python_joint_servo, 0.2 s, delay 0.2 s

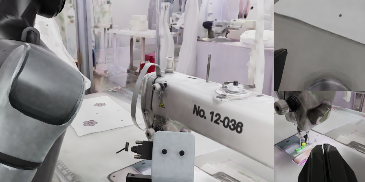R joints 18 -3 -33 -35 21 8 75, 183 -150 107, 71 70 -5, 70 -71 -1, 0. L joints 21 33 68 -21 -29 54 -41, 145 419 60, 79 21 -57, 26 -97 0, 81. Camera -81 -429 345, 54 79 -29, 83 -56 0
right.servo_j([0.307, -0.055, -0.572, -0.617, 0.364, 0.147, 1.318])
right.gripper.move(0.000)
left.servo_j([0.363, 0.578, 1.178, -0.365, -0.500, 0.950, -0.715])
left.gripper.move(0.081)

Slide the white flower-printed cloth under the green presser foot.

left.servo_j([-0.285, 0.523, 1.015, -0.498, -0.435, 1.468, 0.010])
left.gripper.move(0.082)
